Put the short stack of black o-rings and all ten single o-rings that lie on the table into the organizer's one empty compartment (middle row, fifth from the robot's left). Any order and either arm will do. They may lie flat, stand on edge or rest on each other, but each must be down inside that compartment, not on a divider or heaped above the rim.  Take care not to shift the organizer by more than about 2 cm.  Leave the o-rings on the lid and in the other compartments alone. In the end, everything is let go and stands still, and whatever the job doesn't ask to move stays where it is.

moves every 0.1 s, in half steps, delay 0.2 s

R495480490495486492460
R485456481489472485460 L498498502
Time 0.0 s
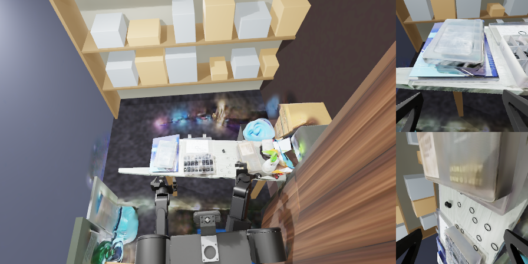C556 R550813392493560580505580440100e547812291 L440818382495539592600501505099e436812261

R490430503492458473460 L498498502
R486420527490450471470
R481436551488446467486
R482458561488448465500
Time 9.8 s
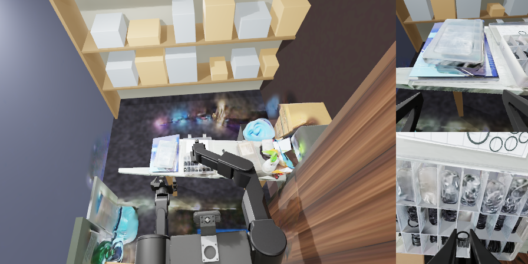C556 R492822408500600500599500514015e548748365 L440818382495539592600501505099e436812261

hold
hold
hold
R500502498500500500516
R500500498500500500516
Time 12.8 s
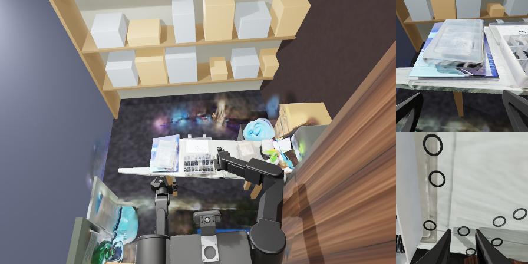C556 R527831399500600500599500514030e582752359 L440818382495539592600501505099e436812261

R500502500
R500502498
R502508496
R500514496
R502512496500502500485
R502510498498502500485
R506508498498502498486
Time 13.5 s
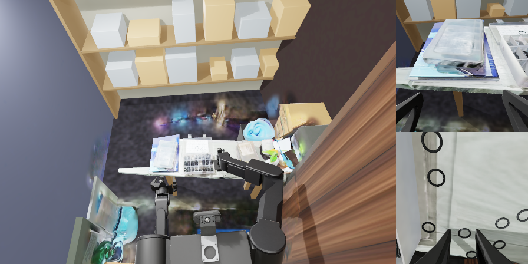C556 R526832398499600501599501515024e582752359 L440818382495539592600501505099e436812261

R512508499498502498494
R508482501500502498495
R506456502500502498495
R471430518500498500505
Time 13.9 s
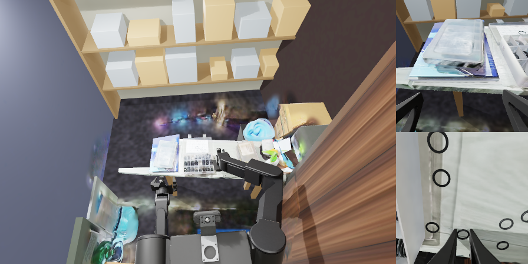C556 R526832398500600500599500513015e581752359 L440818382495539592600501505099e436812261

R437414536
R398434551506498500500
R370464551
R385486546
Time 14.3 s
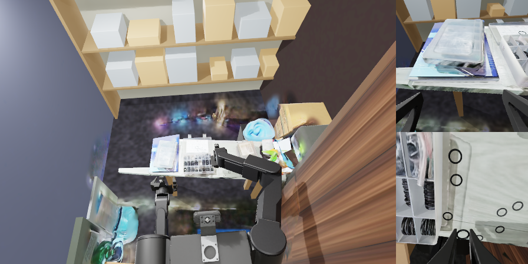C556 R516820403500600500599500514015e573747362 L440818382495539592600501505099e436812261

R413492548
R451498545502506498500
R469504538502506498500
R484506523
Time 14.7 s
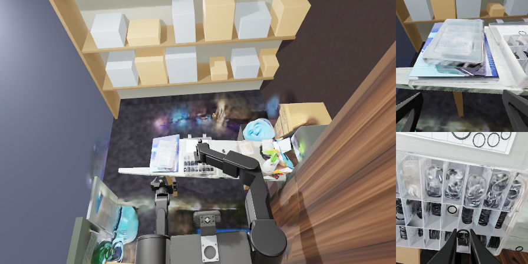C556 R495821409500600500599500516015e552746366 L440818382495539592600501505099e436812261

R495506514
R501502508
R502500504
hold
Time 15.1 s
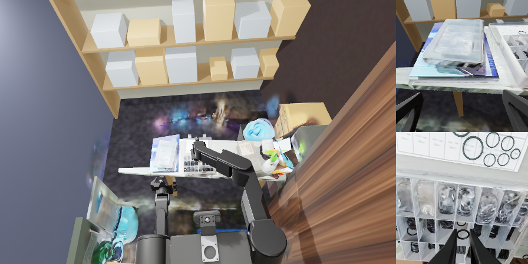C556 R493822412500600501599499514015e546746365 L440818382495539592600501505099e436812261

R498498498
hold
hold
hold
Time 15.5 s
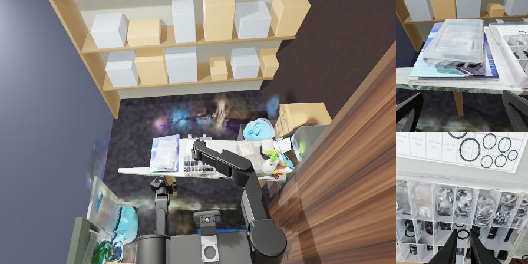C556 R493822412500600500599500514015e546746365 L440818382495539592600501505099e436812261

R498498502
hold
R496498500
hold
R498498502500500500516
R498498502500500500516
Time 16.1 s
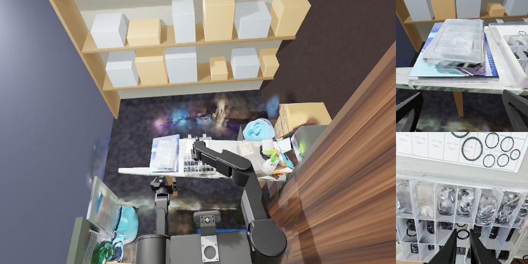C556 R493822412500600500599500514015e545746365 L440818382495539592600501505099e436812261

R513486491500500500511
R527474480
R555476462
R589484458e614486502
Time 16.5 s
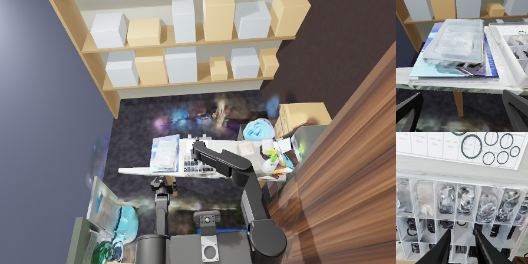C556 R492821409500600500599500514030e550746365 L440818382495539592600501505099e436812261

R600492447e621490494
R592492442
R580494437
R583502435
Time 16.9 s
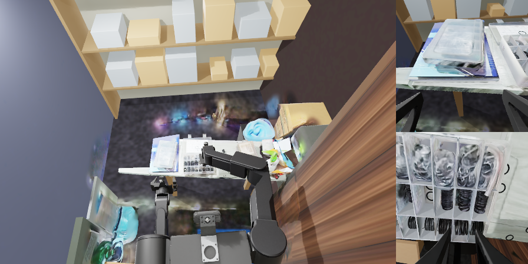C556 R509819400500600500599500512030e568745364 L440818382495539592600501505099e436812261

R584532447
R579554463
R559556480
R547546491
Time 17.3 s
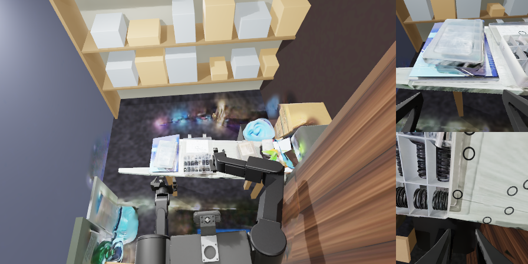C556 R523823391499600501599501515030e582747360 L440818382495539592600501505099e436812261

R530528502
R530520504
R528512506500506496500
R526508506500506496500
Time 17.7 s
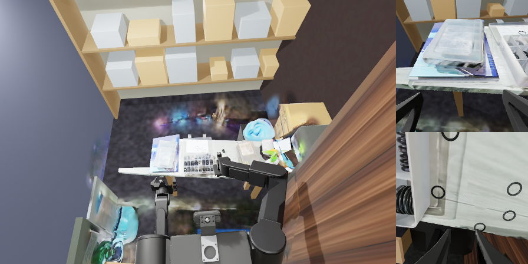C556 R526829389498600500599502516030e586751358 L440818382495539592600501505099e436812261

R522506503
R518504503
R518504503
R518504503
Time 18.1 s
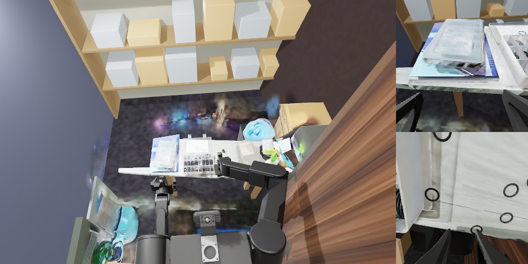C556 R527830389499600500599501515030e586751357 L440818382495539592600501505099e436812261

R518504501
R512504501
hold
hold
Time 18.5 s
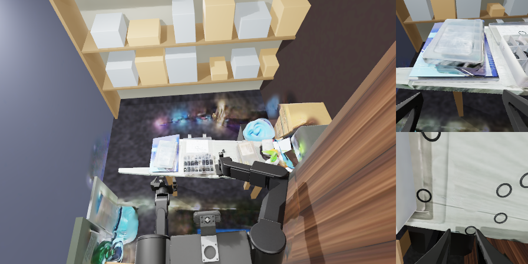C556 R529830389500600500599500514030e587751357 L440818382495539592600501505099e436812261

hold
R506502500
R512504499
R512510497
R508514497
R500512494500498500485
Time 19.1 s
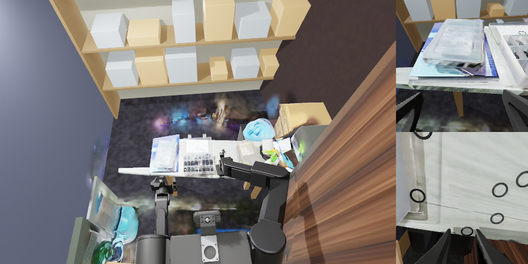C556 R531831389500600500599500513030e588751356 L440818382495539592600501505099e436812261

R500508496502498500485
R500506496500500500486
R502506494500500500494
R502506494500500500495
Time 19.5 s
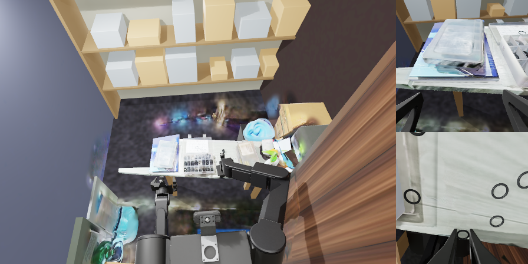C556 R530832389500600501599500515015e589752356 L440818382495539592600501505099e436812261

R500506494498500500495
R502506494498500500505
R500480498
R498454500
R469430518
R435412538506496502500
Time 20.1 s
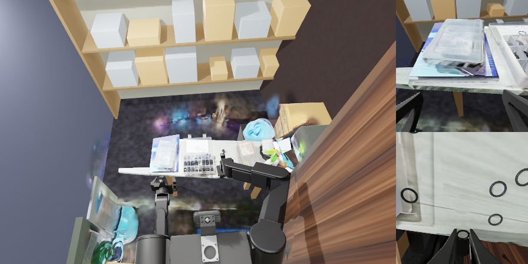C556 R532831388501600498599499513015e587750357 L440818382495539592600501505099e436812261

R403430548506496504500
R377456544504494504500
R383478548
R390482555
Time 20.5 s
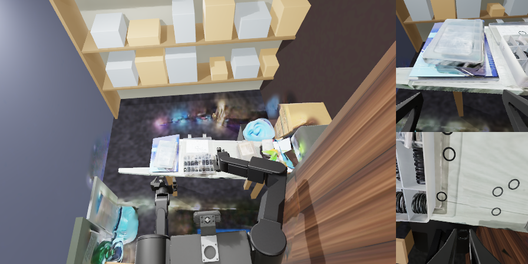C556 R519821394501600500599499513015e579746361 L440818382495539592600501505099e436812261

R398482557
R398484551
R421490541
R440496532
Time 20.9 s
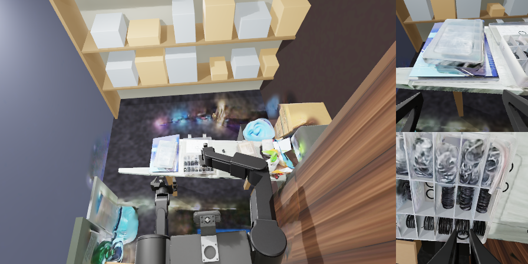C556 R501821403501600500599499514015e560746365 L440818382495539592600501505099e436812261

R468498522
R479500513
R482496503
R478494499
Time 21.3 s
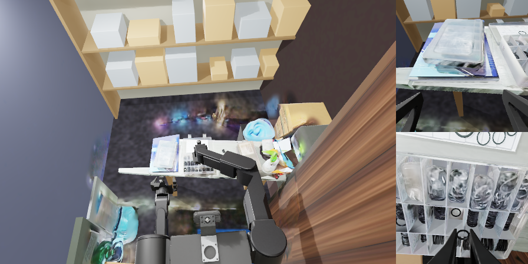C556 R496822407501600501599498513015e550746366 L440818382495539592600501505099e436812261

R476492494
R476492494
R476492494
R476492494
R480492495
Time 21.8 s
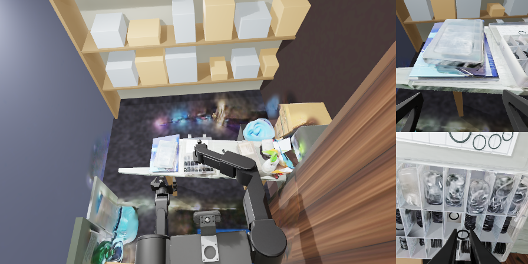C556 R495822408501600501599498512015e550746366 L440818382495539592600501505099e436812261

R492494499
R498494502
R498496502
hold
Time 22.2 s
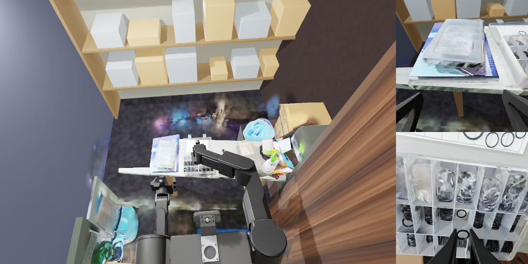C556 R493822407501600501599499514015e549746366 L440818382495539592600501505099e436812261

R500498502500500500516
R500498502500500500516
R514486497500500500511
R531472492
R567474482
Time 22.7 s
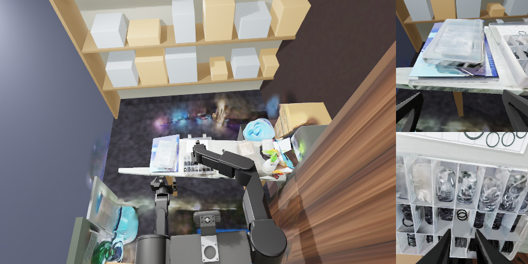C556 R493822407501600500599499513030e551745366 L440818382495539592600501505099e436812261

R608488481
R626502474
R615504466
R603512461
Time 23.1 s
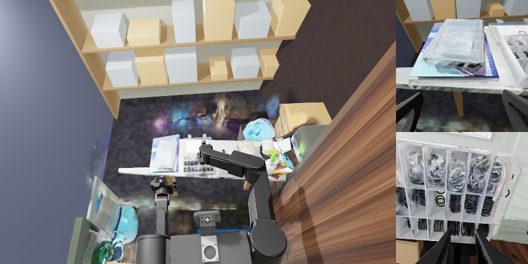C556 R509818403501600501599499513030e565744365 L440818382495539592600501505099e436812261

R605522459
R602540467
R596550474
R569554483
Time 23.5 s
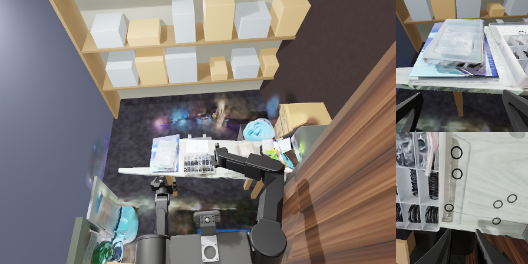C556 R527820398500600501599500514030e583744361 L440818382495539592600501505099e436812261

R551550489
R532534496
R530524498
R528516500
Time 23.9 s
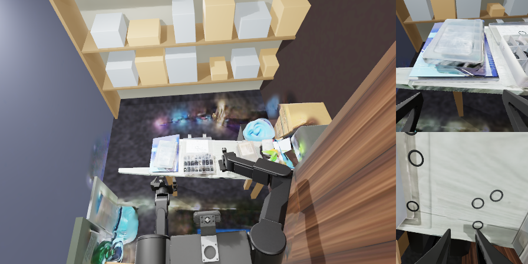C556 R534828396499600500599501515030e590747357 L440818382495539592600501505099e436812261

R526512498
R524510500
R524510500
R522510499
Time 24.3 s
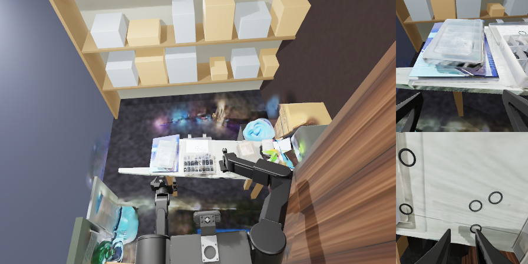C556 R535829396499600500599501515030e590748356 L440818382495539592600501505099e436812261

R522508497
R518506497
R508504499
hold
hold
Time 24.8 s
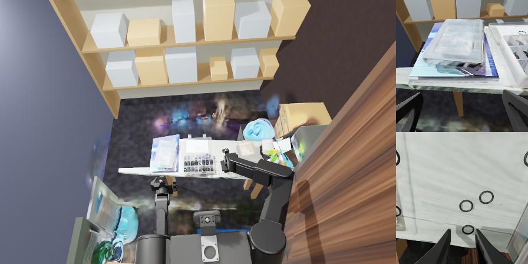C556 R537830396500600500599500514030e591748356 L440818382495539592600501505099e436812261

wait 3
R504502500
R508506501
R508512499
R510516499
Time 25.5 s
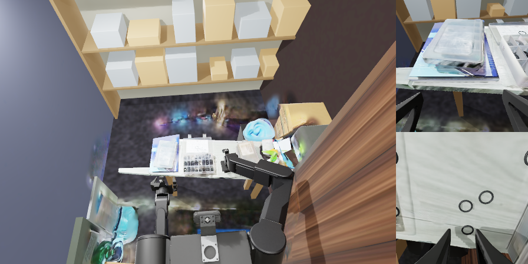C556 R537830395500600500599500515030e591749356 L440818382495539592600501505099e436812261

R506514496500500500485
R504508498500500500485
R506508496498500500486
R506508496498502498495
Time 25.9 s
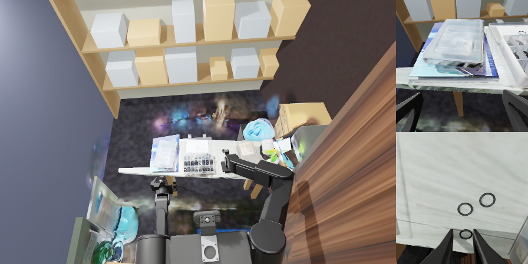C556 R537832395499600501599501515015e592750355 L440818382495539592600501505099e436812261

R508506497498502498495
R506508496498502498495
R506508496498502498505
R504482498498504500500
R502454500500506500500
R467428516502506500500
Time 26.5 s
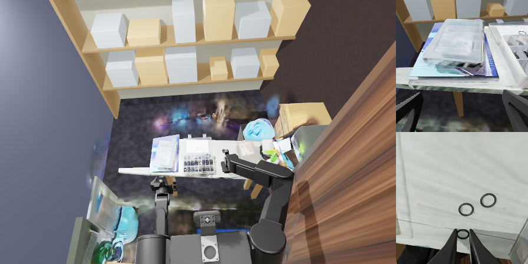C556 R538832395500600500599500513015e591749356 L440818382495539592600501505099e436812261

R428410531504504502500
R377426546506502506500
R342454548504500506500
R342476548502504504500
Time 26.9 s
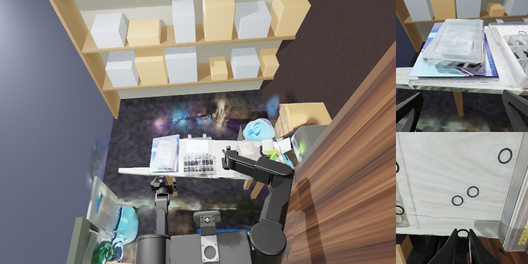C556 R532822399502600500600498506015e585746359 L440818382495539592600501505099e436812261

R354480554504508502500
R376480552504510502500
R391480545502510502500
R420488535502508502500
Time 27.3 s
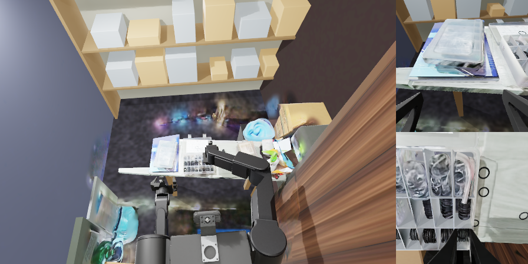C556 R505821406502600500600498502015e561746365 L440818382495539592600501505099e436812261

R440494528502506502500
R465498518502506502500
R475500510
R478494501
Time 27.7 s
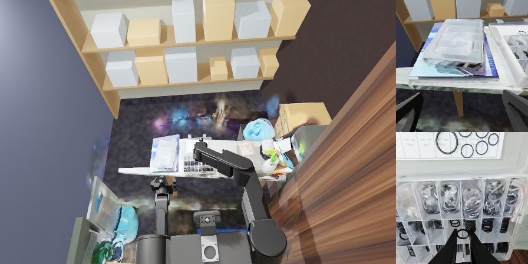C556 R495822412502600501600498497015e546746365 L440818382495539592600501505099e436812261

R476494494
R474492492498498506500
R474492492
R476492494
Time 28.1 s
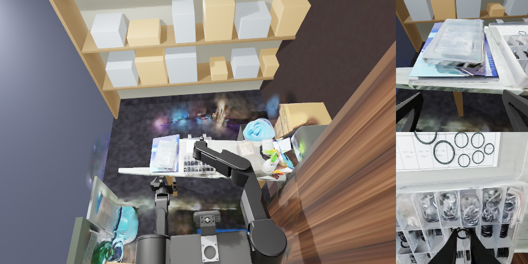C556 R496823413502600501600498495015e544746365 L440818382495539592600501505099e436812261

R476492494
R480492495
R488494499
R496494502
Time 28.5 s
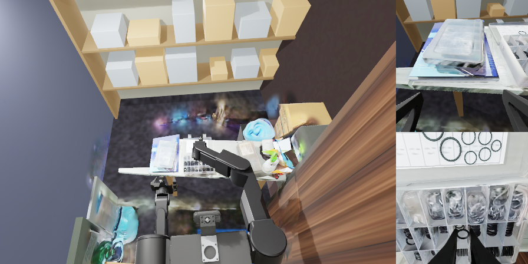C556 R493822412501600500600499496015e544746365 L440818382495539592600501505099e436812261

R496496502
R498496500
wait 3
R502500502502500500517
R500500502502500500517
R518488497500504500511
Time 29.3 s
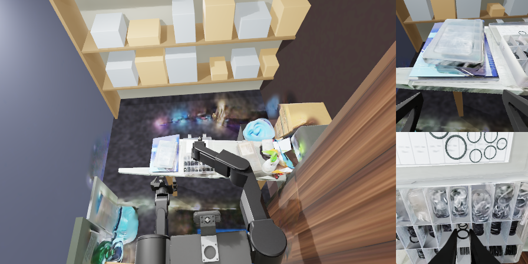C556 R493822412500600500600500496019e544746365 L440818382495539592600501505099e436812261

R535476492500508498500
R567478490500510500500
R601484495502514500500
R615496490502514500500
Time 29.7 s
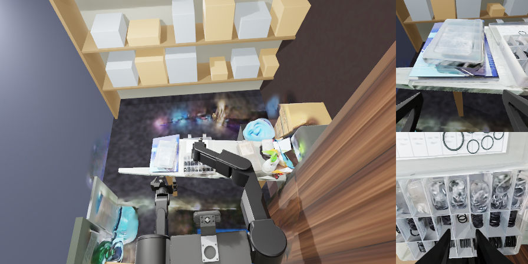C556 R496819409500600500600500492030e550746365 L440818382495539592600501505099e436812261

R606502481502512500500
R594516474500512500500
R594526472498512502500
R596540478498514500500
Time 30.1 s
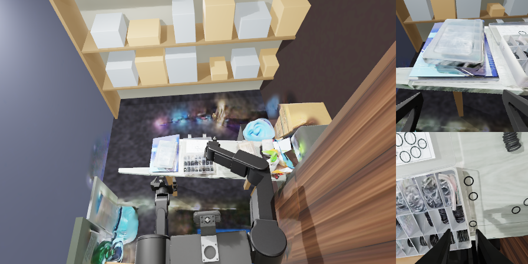C556 R517818407501600502598500482030e569747364 L440818382495539592600501505099e436812261

R597548484498516500500
R571552489498514500500
R549546493498512500500
R528532498498506498500
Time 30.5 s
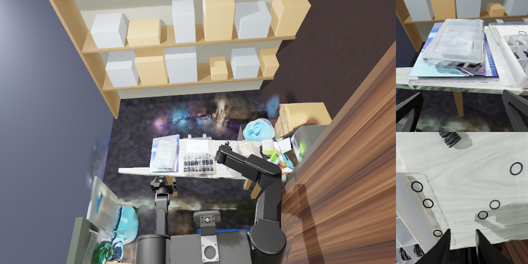C556 R532826405500600501596500473030e580751360 L440818382495539592600501505099e436812261

R528524502
R522516501e509514491
R520514497e509514491
R514512495
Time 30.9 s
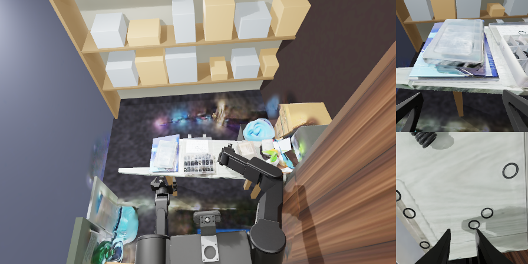C556 R534829405500600501596500472030e582754358 L440818382495539592600501505099e436812261

R512508497
R512508499
R512506499
R512506497
R510506499
